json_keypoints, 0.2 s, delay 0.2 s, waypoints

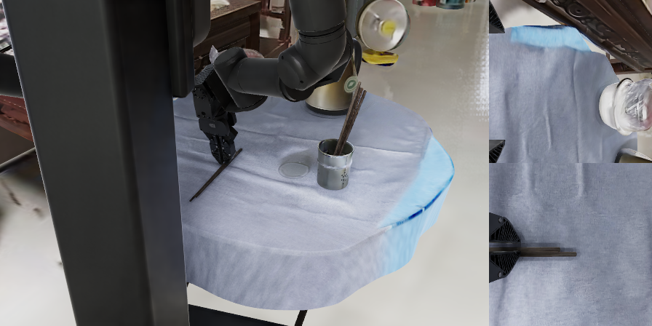R 307 -4 16, 26 -3 -97, -12 -99 0, 10. L 256 231 127, 80 -10 -60, -15 -99 -3, 108. Camera -816 -412 729, 81 26 -52, 31 -95 0
{"right": {"points": [275.5, 0.0, 131.5, 308.5, 11.2, 15.7, 304.8, -18.8, 15.7]}, "left": {"points": [160.3, 243.1, 198.8, 246.3, 167.4, 125.5, 265.4, 293.9, 129.0]}}

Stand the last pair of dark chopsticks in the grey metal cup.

{"right": {"points": [265.6, -9.0, 175.0, 310.7, -6.3, 63.4, 307.9, -26.1, 63.6]}}
